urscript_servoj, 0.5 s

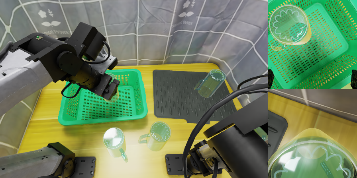R joints -68 70 53 -54 2 0, 93 -474 125, 9 -31 -95, -94 -35 2, 73. L joints -31 67 65 -63 0 -1, 228 94 198, 36 -21 -91, -51 -86 0, 93. Camera -67 3 592, 59 -3 -81, -3 -100 2
servoj([-1.1865, 1.2262, 0.9260, -0.9406, 0.0273, 0.0022]) # right
rq_move(57) # right
servoj([-0.5419, 1.1667, 1.1417, -1.1075, -0.0025, -0.0185]) # left
rq_move(3) # left

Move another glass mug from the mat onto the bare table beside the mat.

servoj([-1.2130, 1.2679, 0.9009, -0.8609, -0.0015, -0.0146]) # right
rq_move(73) # right
servoj([-0.5419, 1.1667, 1.1417, -1.1075, -0.0025, -0.0165]) # left
rq_move(0) # left
